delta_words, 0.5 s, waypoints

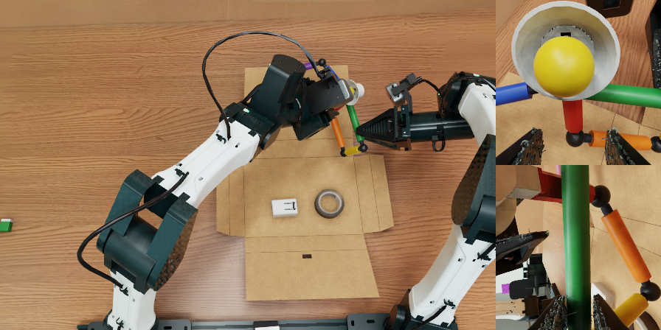R 222 758 359, -93 36 8, 37 92 13, 13. L 154 735 406, 74 55 39, 36 17 -92, 34. Camera 895, -1 93 36, 100 1 0

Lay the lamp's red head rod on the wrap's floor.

R left 1 up 2 tipaway 0 close 13 L right 12 down 18 away 10 tipnear 2 ccw 1 tipright 2 close 1
